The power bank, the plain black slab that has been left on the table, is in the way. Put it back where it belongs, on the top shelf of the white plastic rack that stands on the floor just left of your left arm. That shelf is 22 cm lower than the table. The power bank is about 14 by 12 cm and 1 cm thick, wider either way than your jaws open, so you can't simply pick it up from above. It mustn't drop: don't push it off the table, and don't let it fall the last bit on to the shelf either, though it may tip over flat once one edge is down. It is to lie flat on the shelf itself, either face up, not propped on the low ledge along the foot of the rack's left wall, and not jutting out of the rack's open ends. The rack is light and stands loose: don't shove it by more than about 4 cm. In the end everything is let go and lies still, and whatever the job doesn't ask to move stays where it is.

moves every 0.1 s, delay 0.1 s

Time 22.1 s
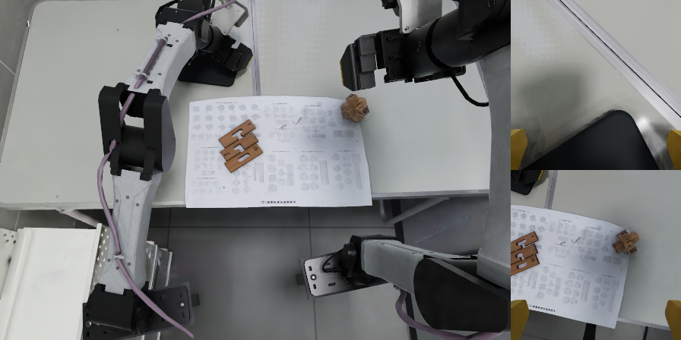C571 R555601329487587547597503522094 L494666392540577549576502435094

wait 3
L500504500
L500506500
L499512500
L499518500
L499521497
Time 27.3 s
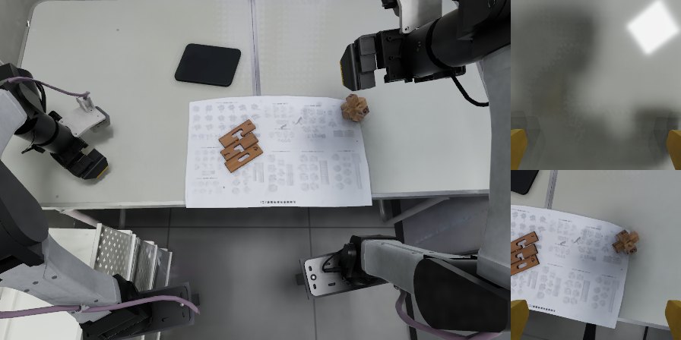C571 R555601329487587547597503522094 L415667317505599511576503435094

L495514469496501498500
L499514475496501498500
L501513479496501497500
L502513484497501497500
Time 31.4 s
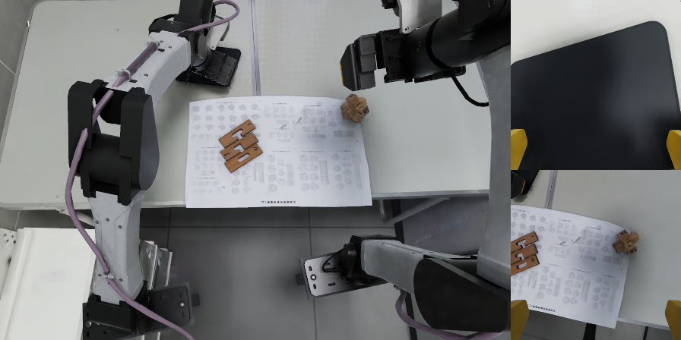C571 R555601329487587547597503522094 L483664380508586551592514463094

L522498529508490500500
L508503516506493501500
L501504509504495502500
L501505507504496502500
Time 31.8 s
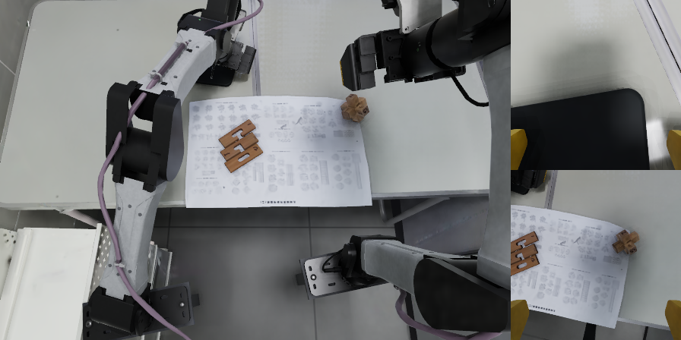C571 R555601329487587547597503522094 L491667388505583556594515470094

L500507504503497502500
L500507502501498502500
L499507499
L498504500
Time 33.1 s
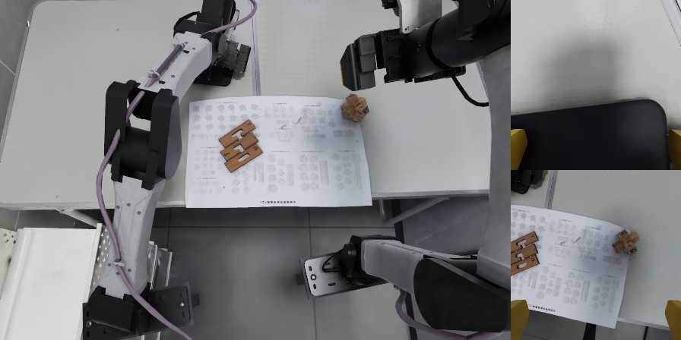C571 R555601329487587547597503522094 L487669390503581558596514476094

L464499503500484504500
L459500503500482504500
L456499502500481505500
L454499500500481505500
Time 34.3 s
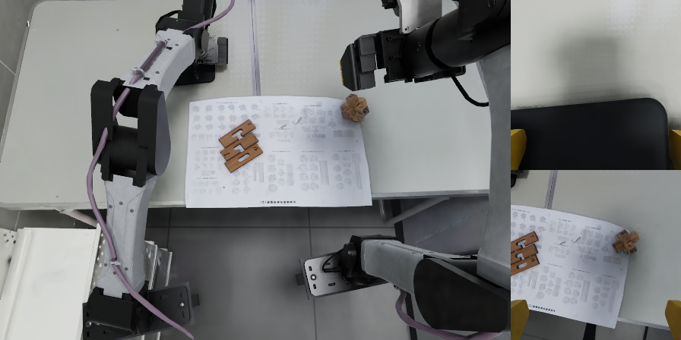C571 R555601329487587547597503522094 L473669392489581557599512502094

L480499496499494506500
L481499496499495506500
L484499497499496505500
L490500498499498504500
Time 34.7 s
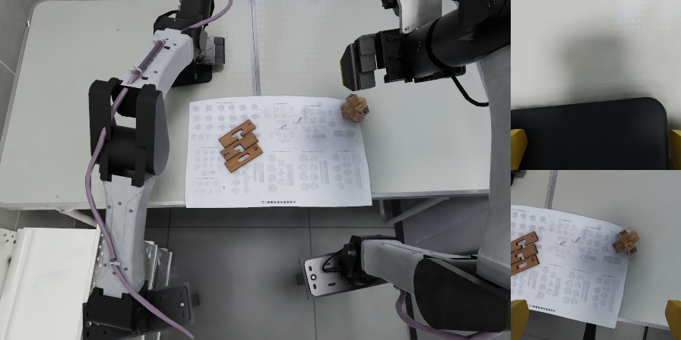C571 R555601329487587547597503522094 L470669391485581557599514506094

L496500499
hold
L502501499
L503501500
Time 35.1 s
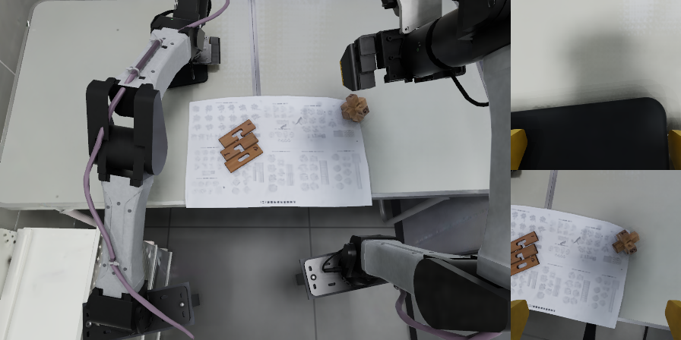C571 R555601329487587547597503522094 L467668391481581556598517509094

L503501500
L503501500
L503501500
L503501500
L503501500
L503501500
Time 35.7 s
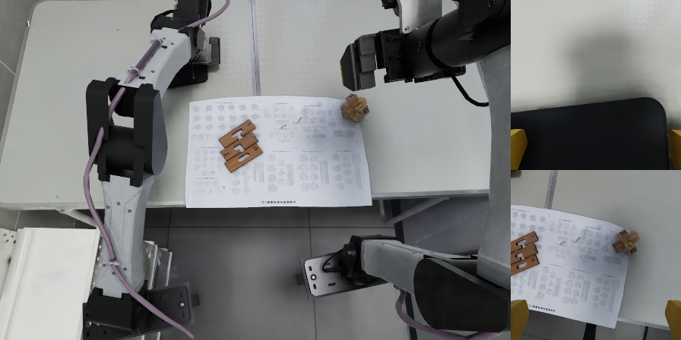C571 R555601329487587547597503522094 L467668391481581556598518508094

L502501498
L502501497
L499501493
L497501490
L491502491499498499500
L485502493499496499500
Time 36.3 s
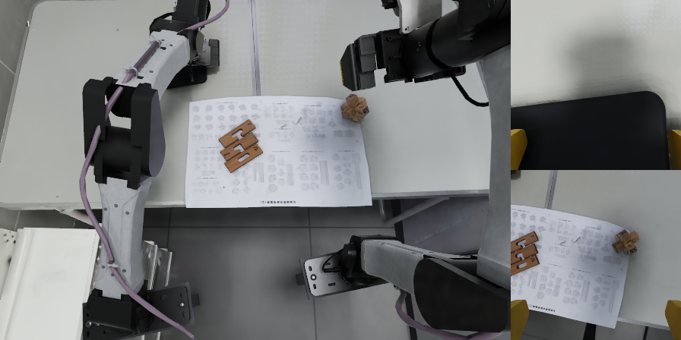C571 R555601329487587547597503522094 L467668389481580556598518508094

L478502494500493499500
L471501493500490499500
L464501492498487499500
L460501491497484499500
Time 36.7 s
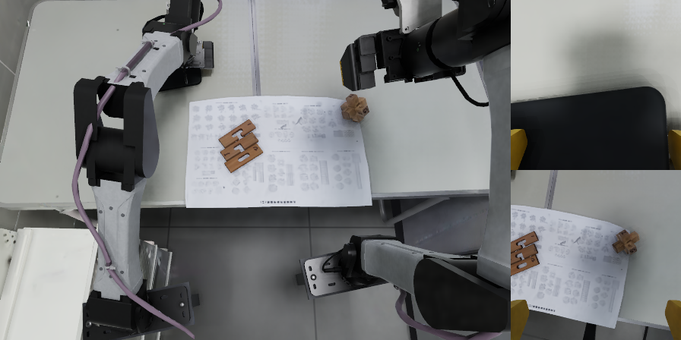C571 R555601329487587547597503522094 L462668387479581555598518511094

L458500489497483499500
L457500489498482499500
L500500500500500500500
L500500500500500500500
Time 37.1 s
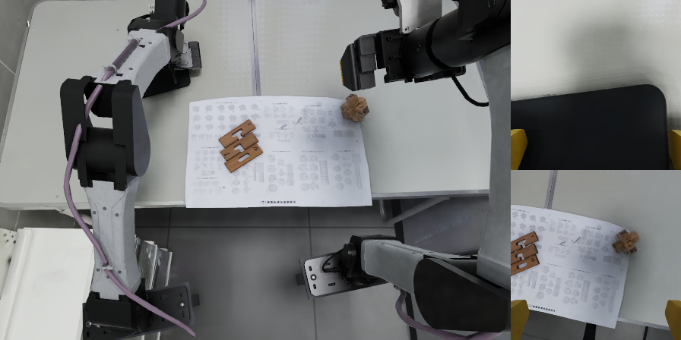C571 R555601329487587547597503522094 L454668384475583549597517520094

L503501500
L504501500
L504501500
L502501500
L501501499500499499500
L496500497500498499500
L492500496500496499500
L487500494499494499500
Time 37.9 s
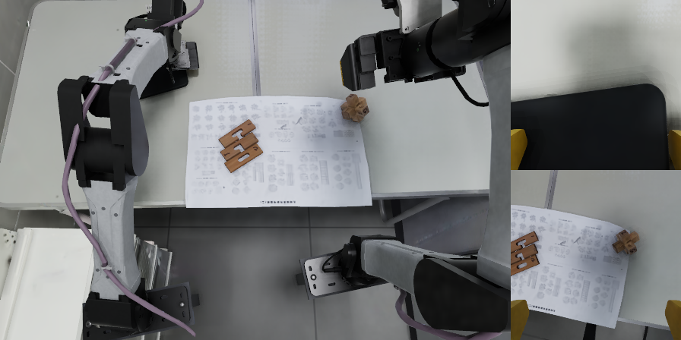C571 R555601329487587547597503522094 L453668384475584549596518520094

L482499493499492498500
L476498492499490498500
L471499490498488498500
L467498488498486498500
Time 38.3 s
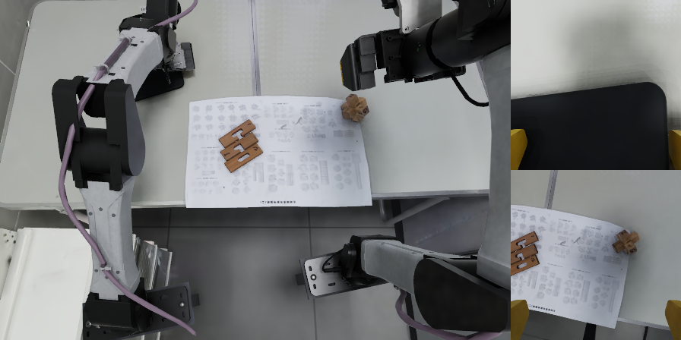C571 R555601329487587547597503522094 L449668382473585546596517523094

L467498488498485498500
L465498486498484498500
L463498485498483499500
L463498484498482498500
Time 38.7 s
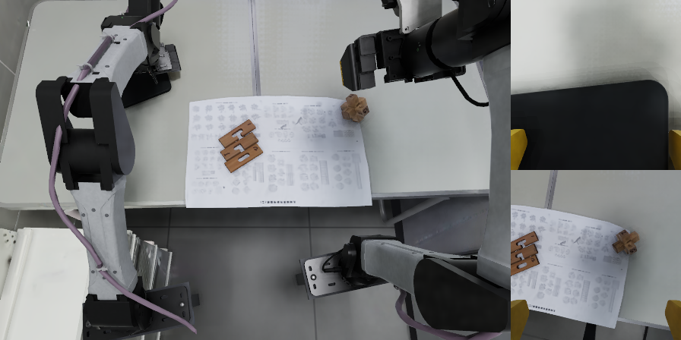C571 R555601329487587547597503522094 L440669378470587538593517533094

L463498482498482498500
L464498481499482498500
L465498480499482498500
L467498478498481498500
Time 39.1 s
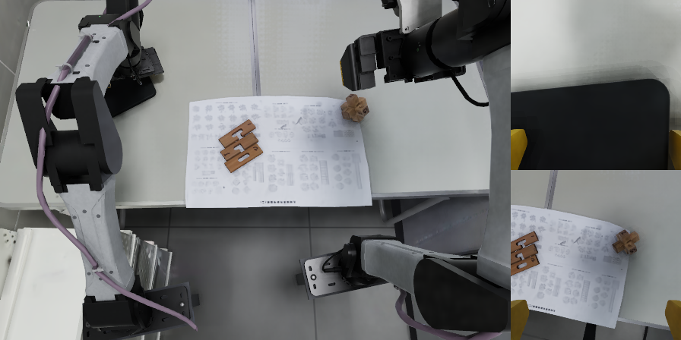C571 R555601329487587547597503522094 L430669372467590530588517545094

L468498478498481498500
L469498477499482498500
L470499476499482498500
L471499474499482497500
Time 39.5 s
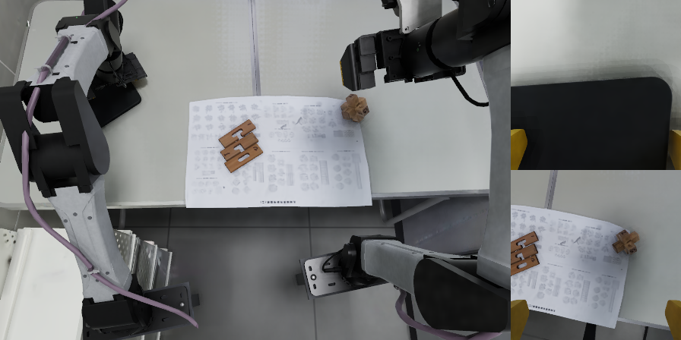C571 R555601329487587547597503522094 L420669365466592520580518557094

L472499474499482497500
L474499473499482497500
L476499472499482497500
L478499471499482497500
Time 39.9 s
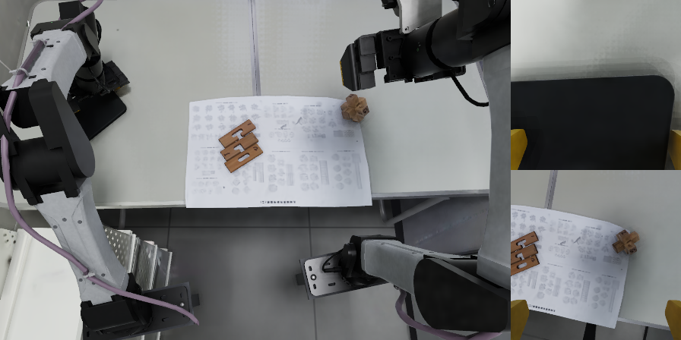C571 R555601329487587547597503522094 L412669356466593512572518568094

L479499470499482497500
L480499470499482496500
L481499469499482496500
L482499469500482497500
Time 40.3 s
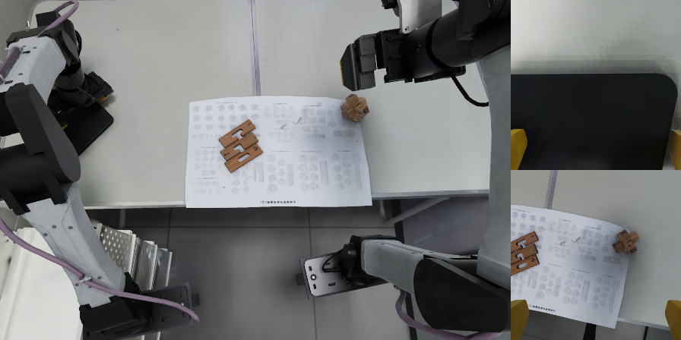C571 R555601329487587547597503522094 L405669346469595503561518577094

L484499469501482498500
L486499469502483499500
L486499469502483500500
L486499469502483501500
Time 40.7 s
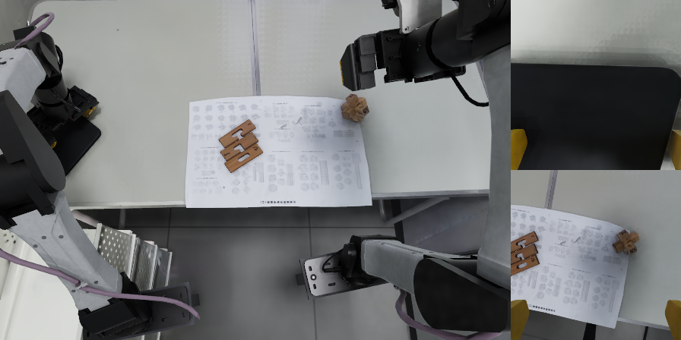C571 R555601329487587547597503522094 L400669335471596496550518585094

L487499469503483501500
L488499469503483501500
L489499468502483502500
L490499468502483502500
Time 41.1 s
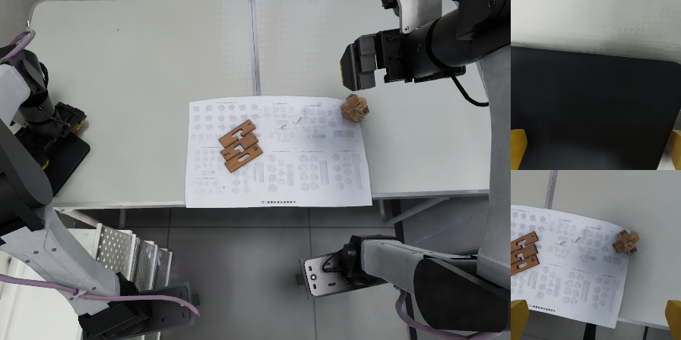C571 R555601329487587547597503522094 L396669323473596492538518591094

L491499468502483502500
L492499470502483502500
L493499473503484502500
L495499478503486502500
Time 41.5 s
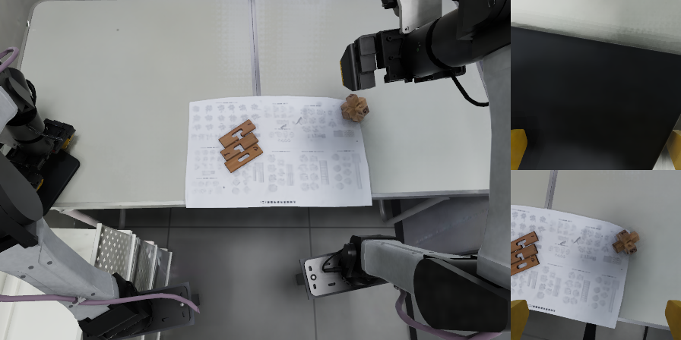C571 R555601329487587547597503522094 L394669313473596489526518595094

L496499481503488502500
L497499488502490502500
L498499492502492502500
L498499497502493502500
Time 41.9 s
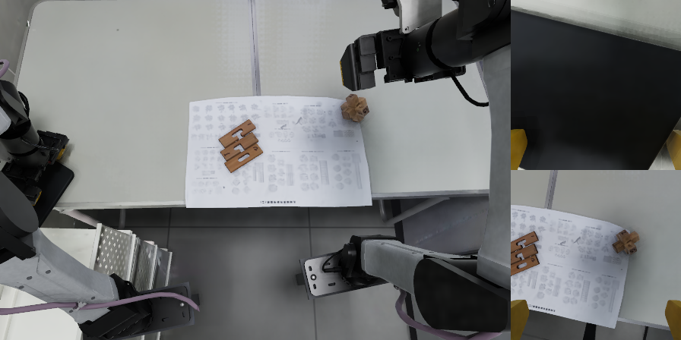C571 R555601329487587547597503522094 L393669307474596487518518597094

L498499497502494502500
L498499499502495502500
L498499499502495501500
L498499499502495501500
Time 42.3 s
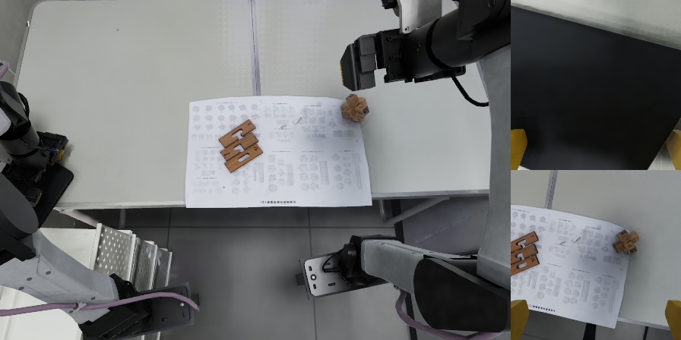C571 R555601329487587547597503522094 L393669306474596487516518597094

L498499499502495502500
L498499500502496501500
L498499500502497501500
L498499501
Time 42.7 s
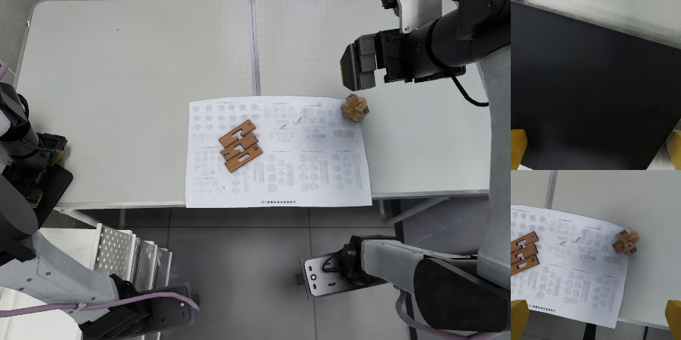C571 R555601329487587547597503522094 L393669305474596486513518598094

hold
L499499502
L499499502
L499499502
L500495502
L500492503
L501482505503500500500
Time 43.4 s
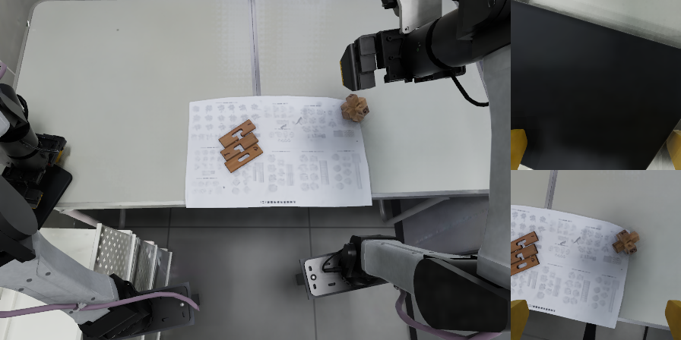C571 R555601329487587547597503522094 L393669305474596486512517598094

L502472509505501500500
L500464505514501499500
L497457504525502498500
L498459492534503495500
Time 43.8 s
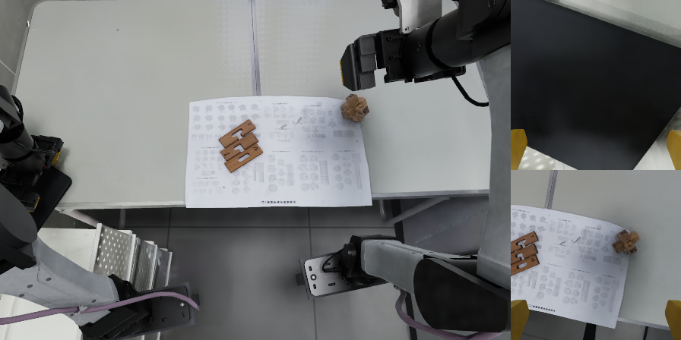C571 R555601329487587547597503522094 L393664302475596489510514599094

L502467483537506492500
L506478479539509489500
L508484480541512489500
L509486482543514490500
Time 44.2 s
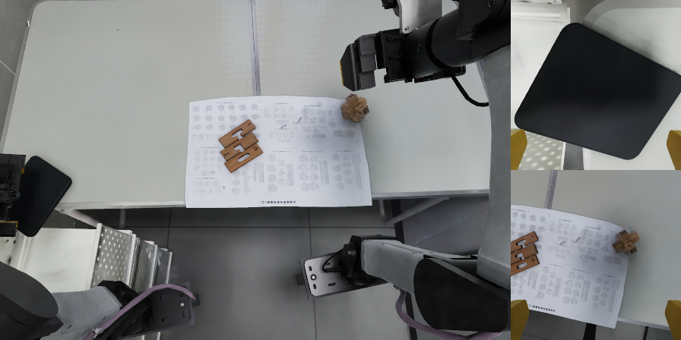C571 R555601329487587547597503522094 L389655289476595522502478598094

L509485485544516491500
L508481487547517493500
L505477489549517497500
L504482494550516500500
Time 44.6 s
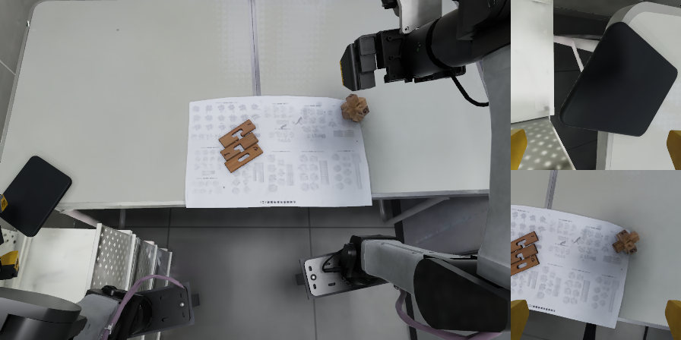C571 R555601329487587547597503522094 L388656273486582556496443582094

L503490497550515501500
L503504506547513503500
L496513511545510508500
L493508514536507512500
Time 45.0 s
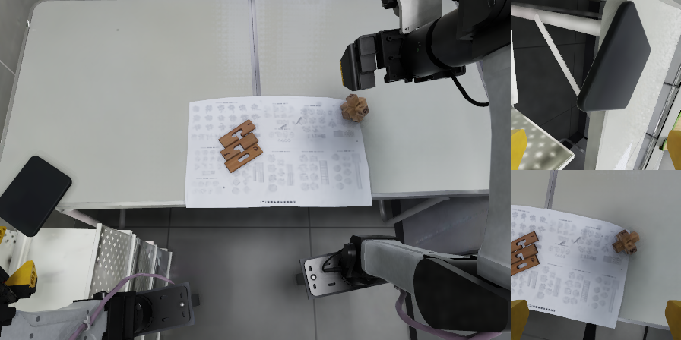C571 R555601329487587547597503522094 L391663266499553585490416553094

L487502512529503514500
L481489509520500517500
L480485507514499515500
L481484506510499513500
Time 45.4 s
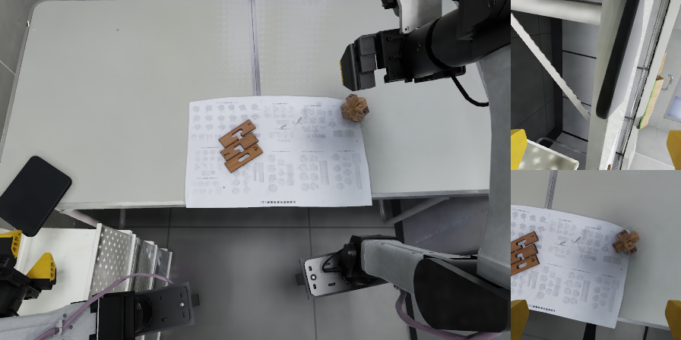C571 R555601329487587547597503522094 L393669268502534594493406534094

L483486505509499510500
L483487505508499509500
L483488504507499508500
L488489504506499506500
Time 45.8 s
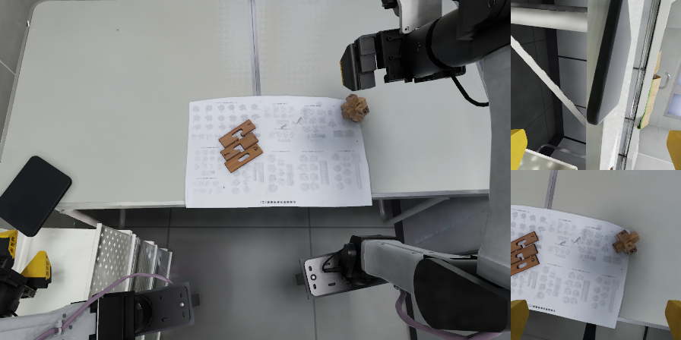C571 R555601329487587547597503522094 L391668268499530595499405530094

L493493504505499503500
L498496503503500501500
L499498502
hold
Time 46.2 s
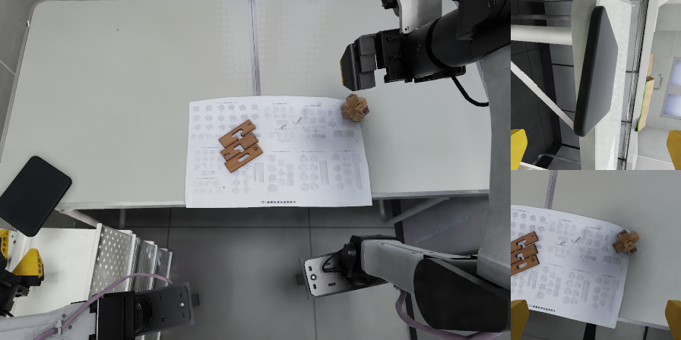C571 R555601329487587547597503522094 L388666268497526597502403526094

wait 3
L500501503
L500502507499502499500
L501503516499503498500
L501504522500504498500
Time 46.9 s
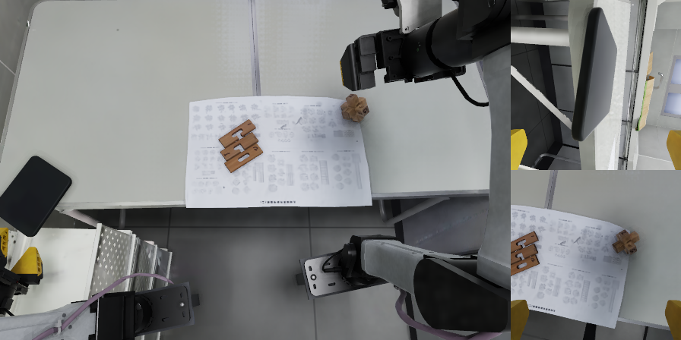C571 R555601329487587547597503522094 L388666270498526597505404526094

L505503526500504494494
L509502527500504491494
L509501524500502490489
L509500520500501490492
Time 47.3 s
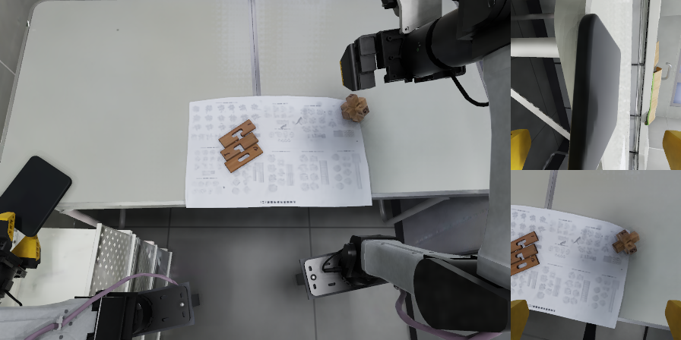C571 R555601329487587547597503522094 L386668279503527596512404526087

L509495513499499489476
L508491508499498490479
L506486503499498493463
L506484501499499495473
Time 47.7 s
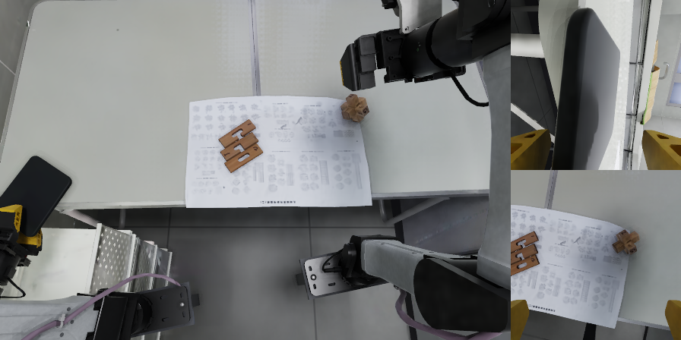C571 R555601329487587547597503522094 L387668283505526596506404526053

L506484500500499497464
L503483501500499500475
L503484501501500500479
L504489500499500499488
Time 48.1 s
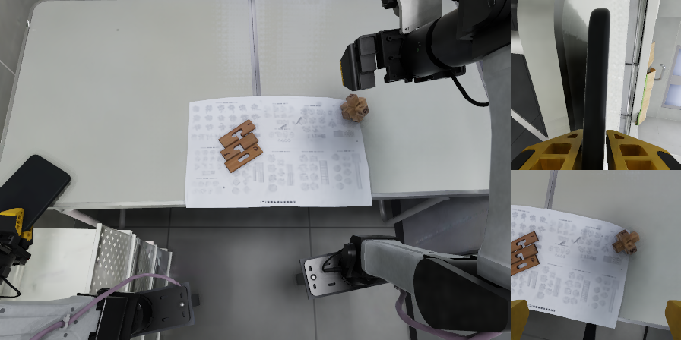C571 R555601329487587547597503522094 L387664284505525597504403525011

L503496499497499499491
L501497499497499502491
L501491495497499501491
L501485491
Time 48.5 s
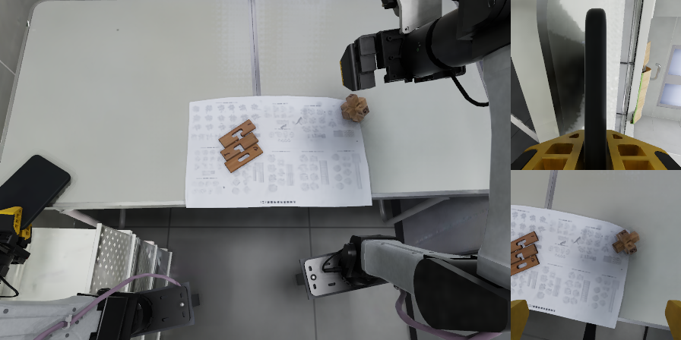C571 R555601329487587547597503522094 L388662284506525597502403525010

L498482490498500504491
L492481491500500509491
L490483493502499511491
L491484496503499511491
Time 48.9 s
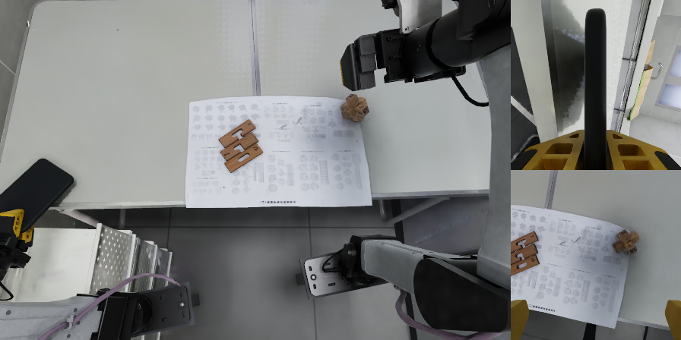C571 R555601329487587547597503522094 L390660282509528595496404529010

L492485498503499508491
L492485499503499506491
L493485499504499506491
L493485499504498506491
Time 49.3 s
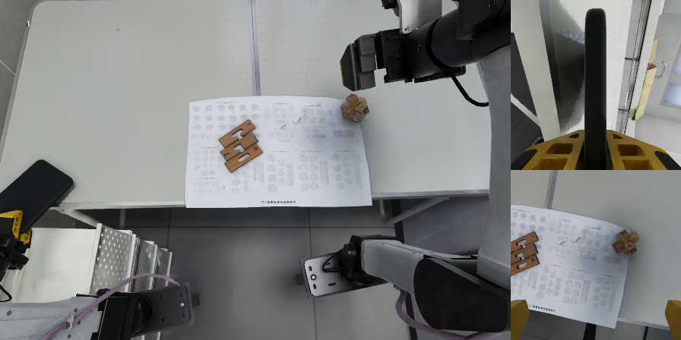C571 R555601329487587547597503522094 L390660281509529595500404530010

L494486499504498505491
L496488500504499502491
L499493501504499499491
L499495501503500499491
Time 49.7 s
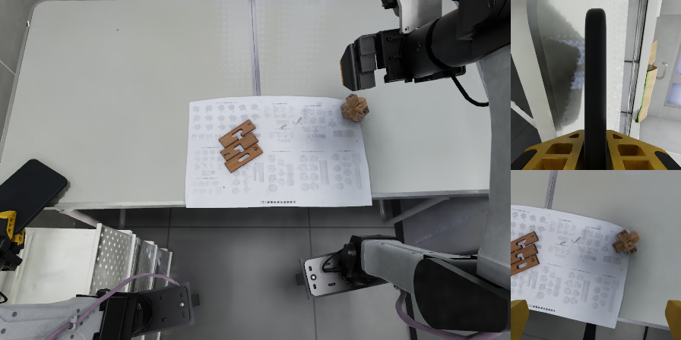C571 R555601329487587547597503522094 L388658281506529595504404529010

L500496501
L499498501
hold
hold
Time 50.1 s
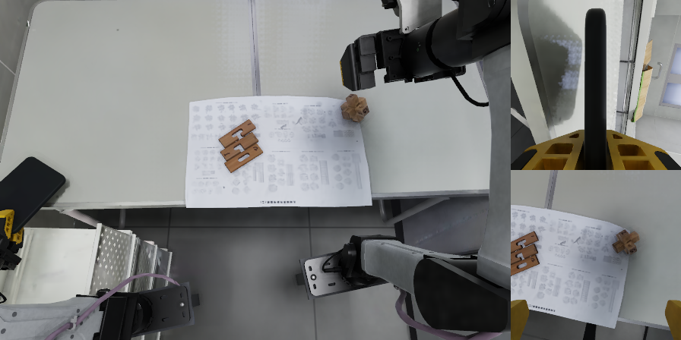C571 R555601329487587547597503522094 L388656281506527596504404527010

hold
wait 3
L500501492
L500501485
L497503466498500504491
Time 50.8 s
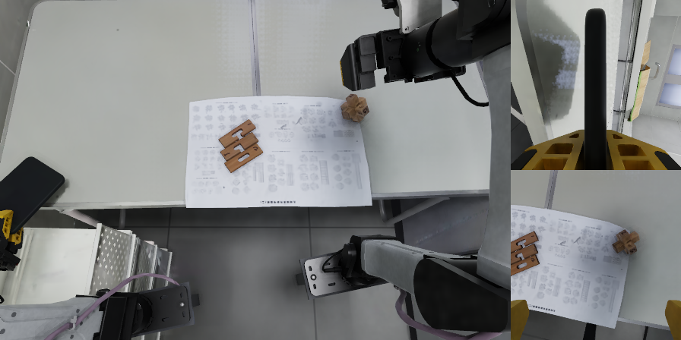C571 R555601329487587547597503522094 L388655280507526596499404527010

L496504452497501508491
L496507441495503514491
L499511437493507517491
L505514438492509515491
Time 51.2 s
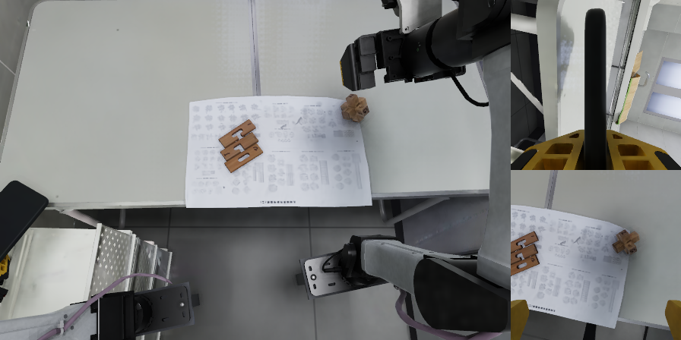C571 R555601329487587547597503522094 L386653263502526597491404526010

L510517439491511512491
L515531451490512508491
L517543462489512504491
L520561480489512499491
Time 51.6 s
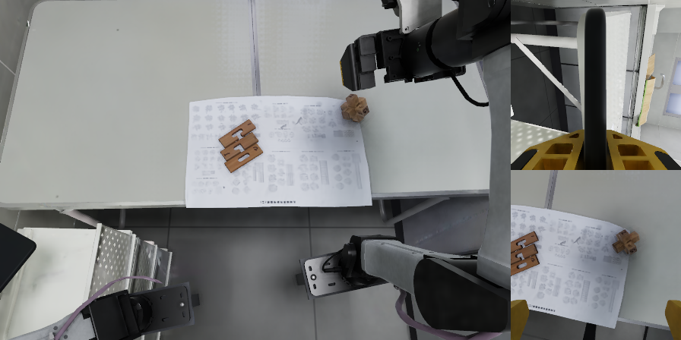C571 R555601329487587547597503522094 L383656244497532595504405532010

L520573491488511496491
L521578499489509493491
L524578503490506489491
L527570506492504486491
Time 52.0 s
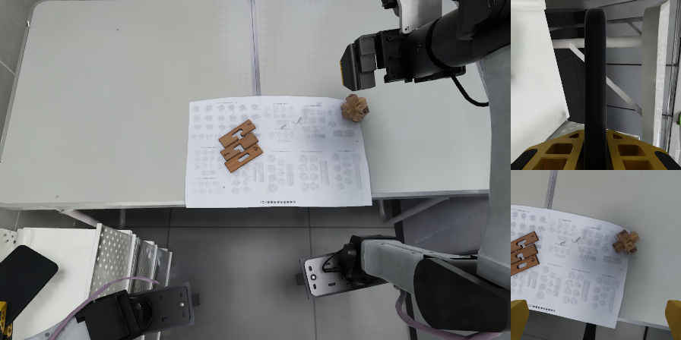C571 R555601329487587547597503522094 L382679238497544590516412544010

L528563507493504485491
L527547508496504485491
L525537509497504487491
L521526507498504489491
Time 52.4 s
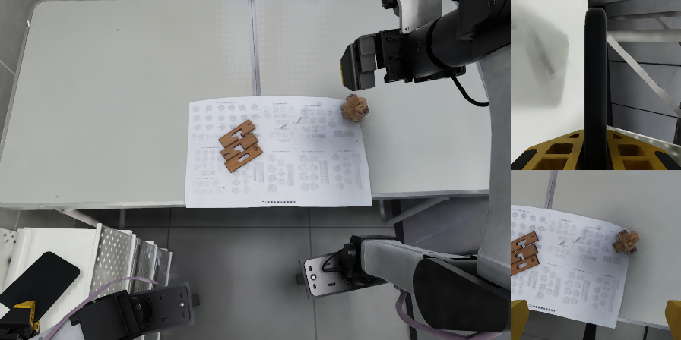C571 R555601329487587547597503522094 L384698239499549587512413549010

L517520505498504491491
L516513505498504492491
L517510505498504493491
L517508505498504493491
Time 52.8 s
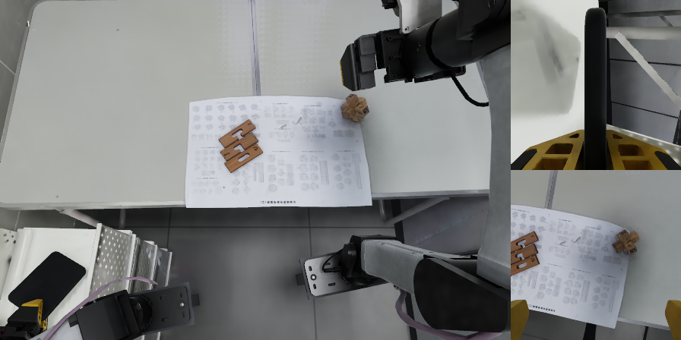C571 R555601329487587547597503522094 L384702239499549587510413549010

L517507505498504492491
L517507505498504492491
L517507505498504492491
L516507505498504493491
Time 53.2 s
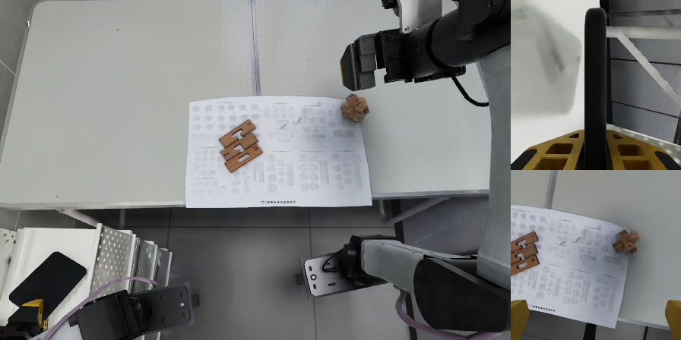C571 R555601329487587547597503522094 L385702239501549587510413549010

L514504504499503494491
L510502503499502496491
L507500502
L504500501
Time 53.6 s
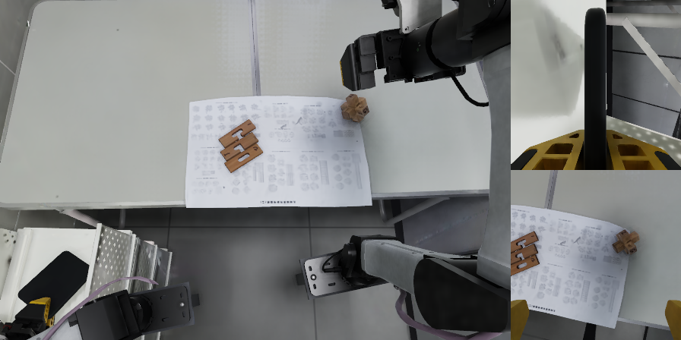C571 R555601329487587547597503522094 L388704240505551586507414550010

hold
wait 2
L500500502
L500501504
L500504508
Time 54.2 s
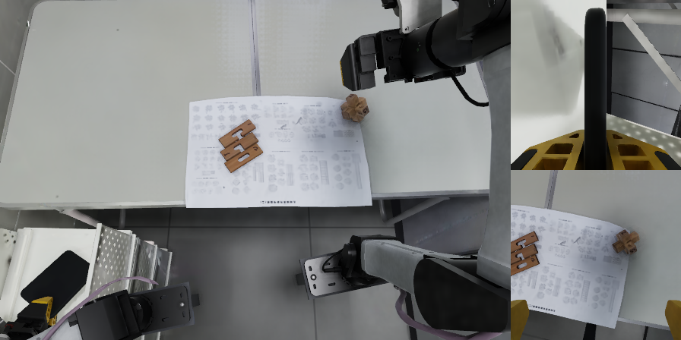C571 R555601329487587547597503522094 L389704241507551586506414550010

L499506510
L499508509
L499509507
L498507504502497500491
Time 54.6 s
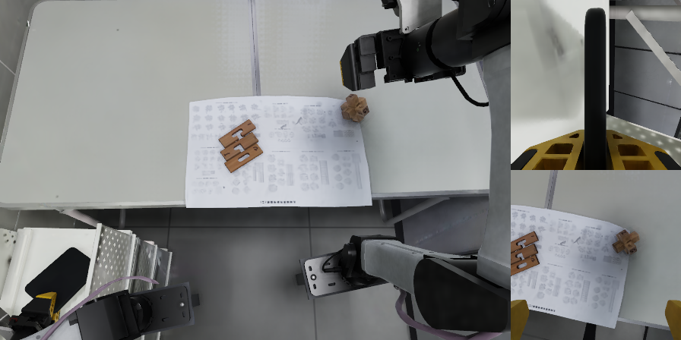C571 R555601329487587547597503522094 L389706243508552585507415551010

L497505502502498500491
L497504501501499501540
L497503500500499501540
L496503499499500502540
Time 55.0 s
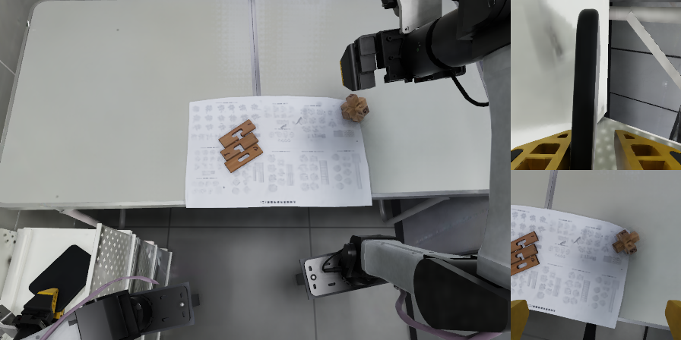C571 R555601329487587547597503522094 L389707244506550587505413549036

L497503498499500502536
L497503498499500501527
L498503498499501501510
L498503498
